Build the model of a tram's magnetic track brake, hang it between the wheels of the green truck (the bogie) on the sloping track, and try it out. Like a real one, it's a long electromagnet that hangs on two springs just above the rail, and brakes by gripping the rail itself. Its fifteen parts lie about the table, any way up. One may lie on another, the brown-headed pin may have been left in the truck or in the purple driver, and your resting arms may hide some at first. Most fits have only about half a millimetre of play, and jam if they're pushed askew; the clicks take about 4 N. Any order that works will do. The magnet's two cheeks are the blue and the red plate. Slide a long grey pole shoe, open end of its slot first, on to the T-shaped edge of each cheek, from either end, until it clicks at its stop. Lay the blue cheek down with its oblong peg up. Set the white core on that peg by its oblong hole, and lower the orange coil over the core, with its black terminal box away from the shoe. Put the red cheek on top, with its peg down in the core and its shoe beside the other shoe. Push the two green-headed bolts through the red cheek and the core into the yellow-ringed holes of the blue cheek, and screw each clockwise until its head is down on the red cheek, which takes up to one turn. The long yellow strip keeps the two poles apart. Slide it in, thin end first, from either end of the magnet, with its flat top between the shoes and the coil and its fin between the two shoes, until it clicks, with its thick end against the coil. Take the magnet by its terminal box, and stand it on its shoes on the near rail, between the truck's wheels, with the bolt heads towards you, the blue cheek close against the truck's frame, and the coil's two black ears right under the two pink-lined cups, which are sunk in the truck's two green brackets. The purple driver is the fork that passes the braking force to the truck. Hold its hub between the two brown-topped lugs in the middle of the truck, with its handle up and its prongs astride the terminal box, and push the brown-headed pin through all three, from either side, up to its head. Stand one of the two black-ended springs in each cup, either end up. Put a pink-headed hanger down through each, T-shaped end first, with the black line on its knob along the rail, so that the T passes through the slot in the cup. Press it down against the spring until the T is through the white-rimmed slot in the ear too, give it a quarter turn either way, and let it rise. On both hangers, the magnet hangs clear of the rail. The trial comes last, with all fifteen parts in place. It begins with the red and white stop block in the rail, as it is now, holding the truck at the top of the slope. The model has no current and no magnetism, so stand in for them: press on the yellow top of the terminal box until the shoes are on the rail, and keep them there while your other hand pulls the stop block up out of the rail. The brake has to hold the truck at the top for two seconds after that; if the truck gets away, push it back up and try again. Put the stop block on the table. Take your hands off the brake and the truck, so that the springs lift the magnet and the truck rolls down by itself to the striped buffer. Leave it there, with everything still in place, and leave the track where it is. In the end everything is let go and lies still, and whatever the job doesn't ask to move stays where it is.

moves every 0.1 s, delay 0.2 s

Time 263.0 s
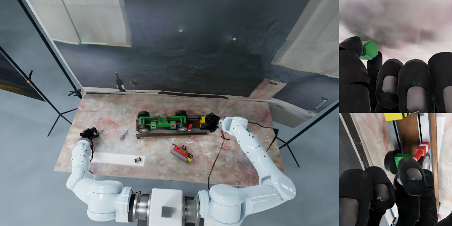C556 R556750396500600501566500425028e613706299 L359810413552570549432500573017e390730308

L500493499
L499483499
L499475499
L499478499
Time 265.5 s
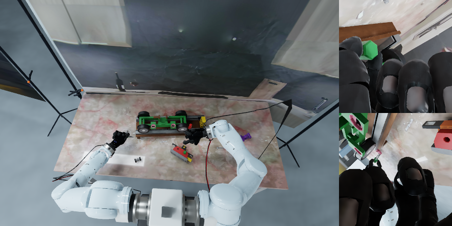C556 R526778385468595499595532502028e595718320 L422794400543580543533442574017e380724292

L553491491511521513490
Re502494502 L554491492511521513490
Re502494503 L554492492512521514490
R501502500 L554491492512521514490
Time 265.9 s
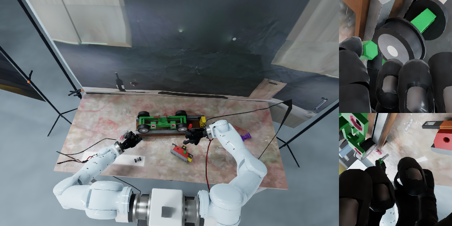C556 R526778385468595499595532502028e595718320 L440791396539581544563442552017e381724295

L555490492512521514490
L555490492512521514490
L556490491511521514490
L555491491511521514490
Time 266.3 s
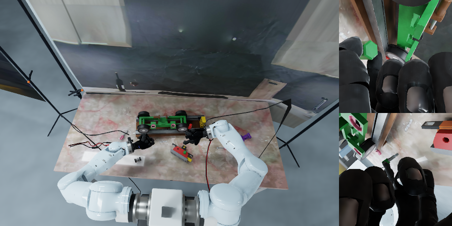C556 R526778385468595499595532502028e595717321 L465789391535581548588454514017e384725303

L556490491512521513490
L556490491511521514490
L556490491511521514490
L556489491512522514490
